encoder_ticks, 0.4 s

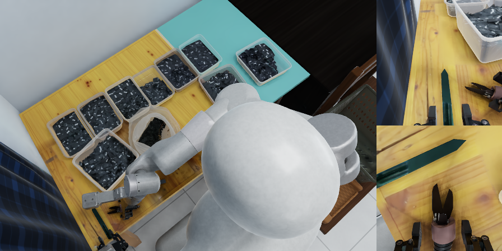R joints 58 -5 -97 -80 96 50 -40, 293 215 30, 16 35 -92, 91 -42 0, 45. L joints 65 13 -13 -119 -17 -10 -8, 237 303 71, 91 -5 -41, -5 -100 0, 29. Camera 16 159 1137, 31 -25 -92, -63 -78 0
2711,1993,944,1134,3143,2617,1596,45,2788,2195,1903,692,1854,1936,1954,29

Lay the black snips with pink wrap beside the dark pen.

2744,2052,1009,1000,3274,2665,1458,45,2788,2195,1903,692,1854,1936,1954,30
